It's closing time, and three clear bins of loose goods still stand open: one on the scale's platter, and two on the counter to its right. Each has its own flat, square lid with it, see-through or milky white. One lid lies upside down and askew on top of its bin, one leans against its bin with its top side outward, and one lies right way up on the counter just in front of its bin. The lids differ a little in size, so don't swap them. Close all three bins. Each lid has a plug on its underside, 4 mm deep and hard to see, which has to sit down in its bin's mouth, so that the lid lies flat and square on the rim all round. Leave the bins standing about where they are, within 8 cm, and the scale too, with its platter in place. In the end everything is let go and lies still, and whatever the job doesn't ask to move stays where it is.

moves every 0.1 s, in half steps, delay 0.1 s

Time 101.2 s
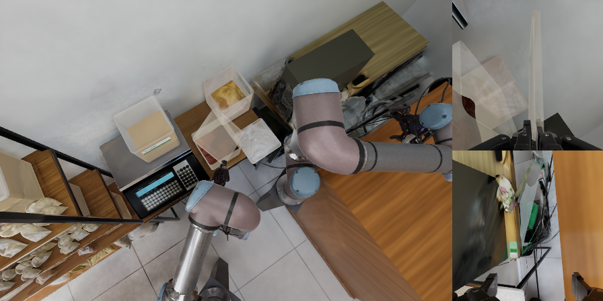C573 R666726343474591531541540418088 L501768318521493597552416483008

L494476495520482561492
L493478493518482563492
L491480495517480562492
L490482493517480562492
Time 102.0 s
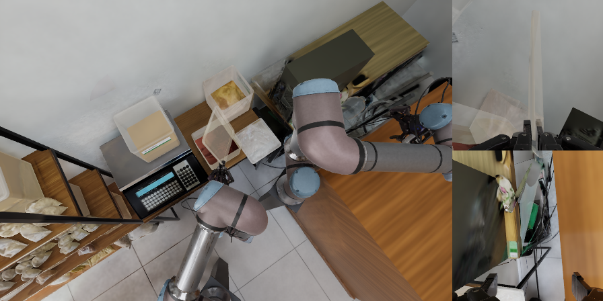C573 R666726343474591531541540418088 L499764317511488599589456485008

L490494491508478562492
L490496491507478563492
L488498492504480564492
L488500492504480564492
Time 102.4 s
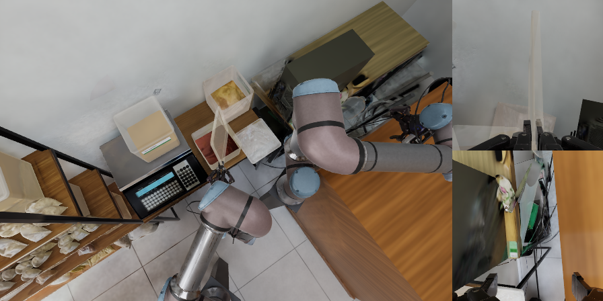C573 R666726343474591531541540418088 L498763316505487599598481493008

L490500493501480564492
L490502493501480564492
L491502495499482564492
L491504495499482564492
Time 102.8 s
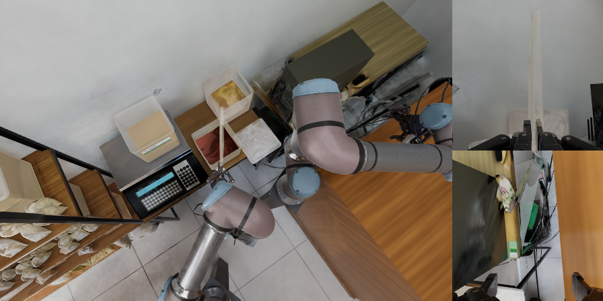C573 R666726343474591531541540418088 L496763315500486599600508501008

L490506496496482564492
L490506496496484564492
L490508496493484564492
L490508496493484564492
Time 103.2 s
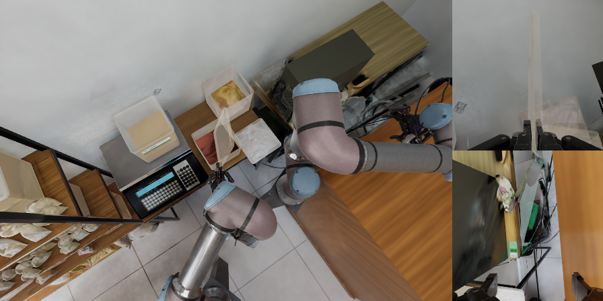C573 R666726343474591531541540418088 L495763315496487599594535508008

L490510496493484564492
L490510499490484564492
L490512499490486564492
L490516499487486564492
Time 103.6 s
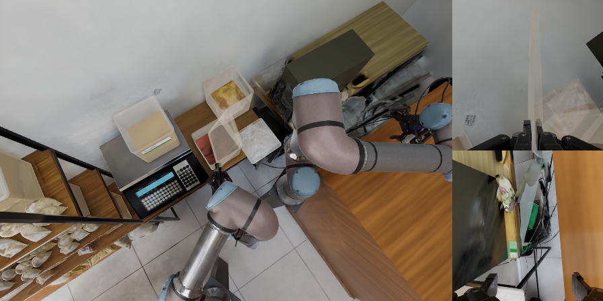C573 R666726343474591531541540418088 L494764315493489599580559512008

L490518499487486564492
L489520500486486563492
L489522500486486563492
L486526501484486562492
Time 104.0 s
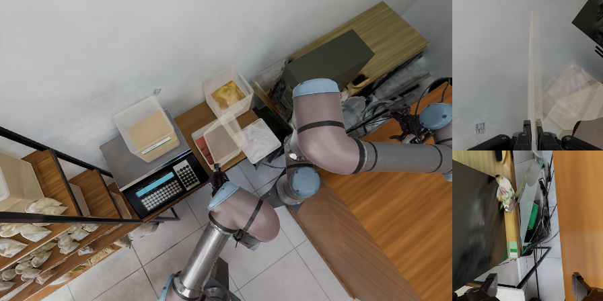C573 R666726343474591531541540418088 L492766315489492599561578513008

L489522500486490547492
L490522499488490543492
L492522500487492537492
L492522500489492536492
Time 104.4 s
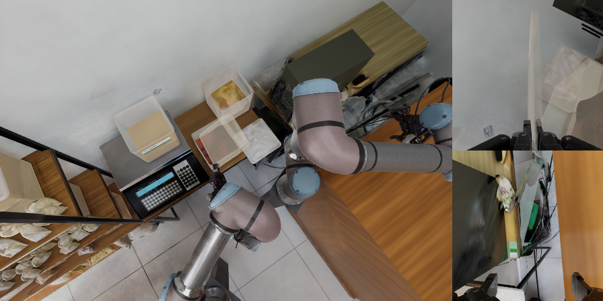C573 R666726343474591531541540418088 L491769315486495599541590510008

L494518500490494529492
L494518500491494527492
L494516500491496524492
L494516500493496523492
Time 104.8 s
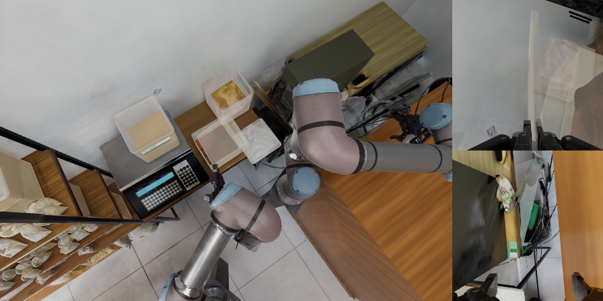C573 R666726343474591531541540418088 L490771315483498599529596507008

L494516500491496522492
L494516500492496520492
L496514502492496517492
L497512500495498514492
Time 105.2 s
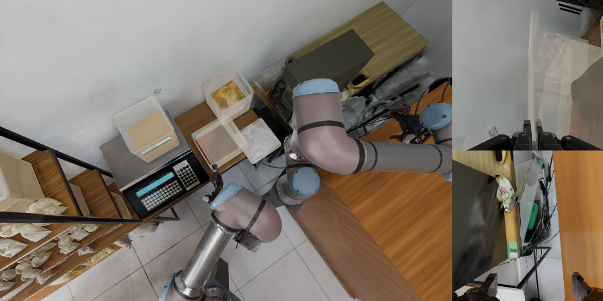C573 R666726343474591531541540418088 L489773315482500598520598504008

L497510500495498512492
L497510500496498510492
L497510500496498510492
L497510500496498510492
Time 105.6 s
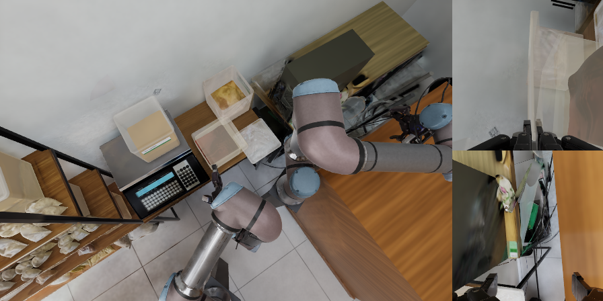C573 R666726343474591531541540418088 L489774315481501598514599502008

L497510500495500512492
L499508501495500512492
L499508501495500512492
L497510500496498510492
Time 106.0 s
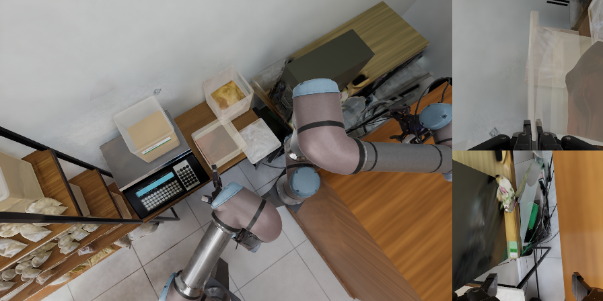C573 R666726343474591531541540418088 L489775315480502598509600500008

L494510500496498510493
L494510500496498510493
L496510502496498510492
L497508500498498509492
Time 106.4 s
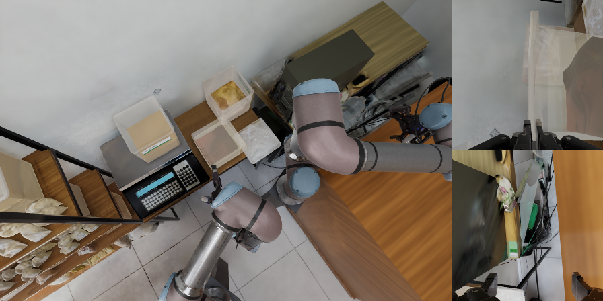C573 R666726343474591531541540418088 L488776315479503598505600498008

L497506500497498506492
hold
hold
hold
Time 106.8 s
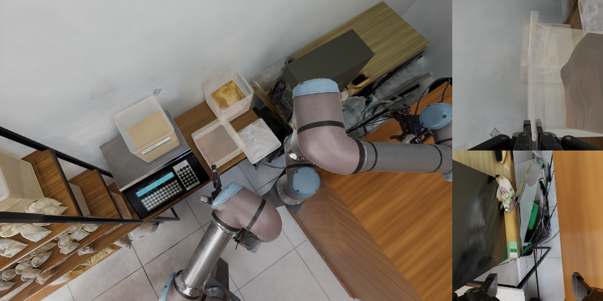C573 R666726343474591531541540418088 L488777315478503598502600497008

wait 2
L499510499500502500492
L496518499
L496522499
L496522499
L497516500
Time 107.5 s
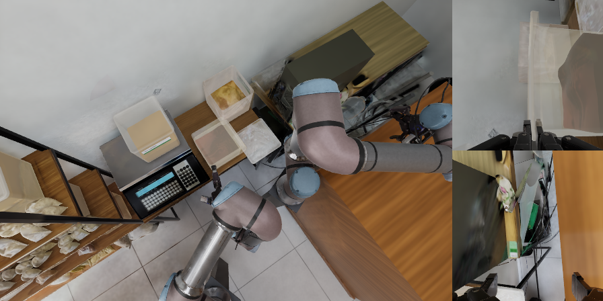C573 R666726343474591531541540418088 L488778315479504598502600497008

L497510500
L497504500501500499514
L497502500501500499514
L497500500500500500514
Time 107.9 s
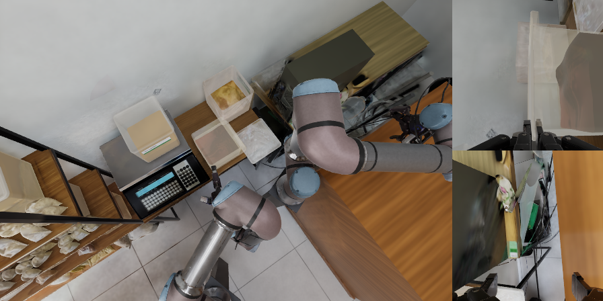C573 R666726343474591531541540418088 L488780315479504598502600497008

L499500501500500500514
L500500500500500500506
hold
hold
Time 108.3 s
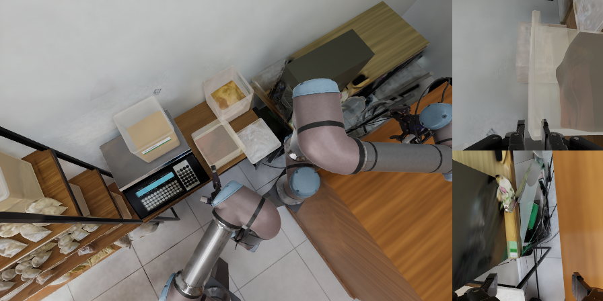C573 R666726343474591531541540418088 L487780315479503598502600497022

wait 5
L511500502496498499500
L524500506493496499500
L533498508489494498500
L534496510489494498500
L537496510487492496500
L540498510487492496500
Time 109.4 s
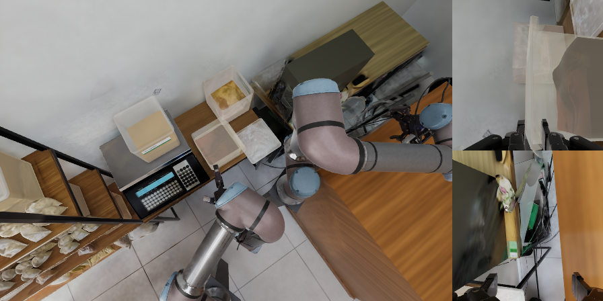C573 R666726343474591531541540418088 L491780316477508597503600493022

L542498511486492495500
L537498510487492496500
L540498510486492495500
L540498510486492495500
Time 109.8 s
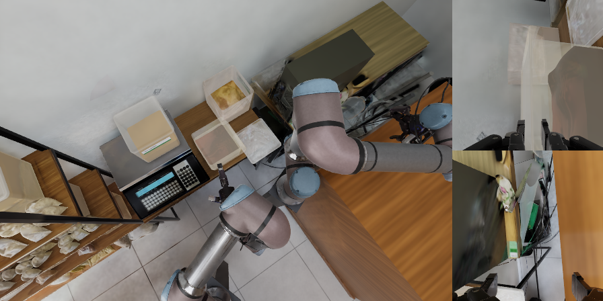C573 R666726343474591531541540418088 L495781317474514596505599487022

L542498511486492495500
L540498510487492496500
L537498510487492496500
L533496508489492498500
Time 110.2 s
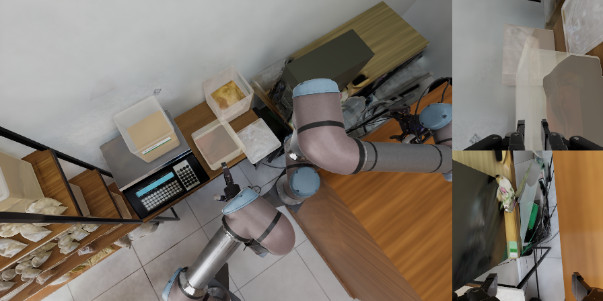C573 R666726343474591531541540418088 L500781318471520594507598481022

L531496507489494498500
L529496507491494498500
L526498507491494498500
L523498505491496498500
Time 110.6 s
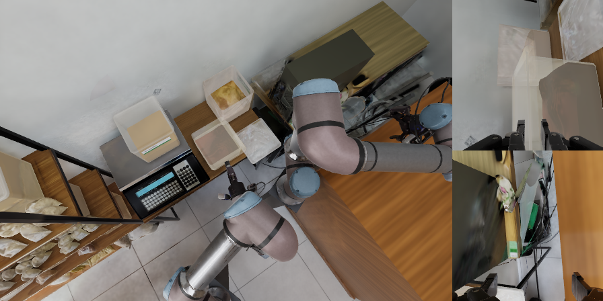C573 R666726343474591531541540418088 L504781319469525592508597477022

L520498505494496497500
L517498505494496497500
L516498504494496497500
L514498505496496499500
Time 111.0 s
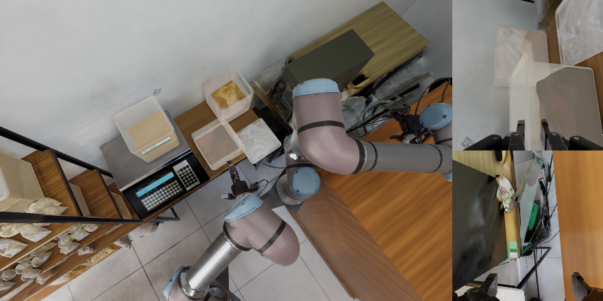C573 R666726343474591531541540418088 L507781320467528590510596474022

L513498504
L513498504496498499500
L513496504
L511496502
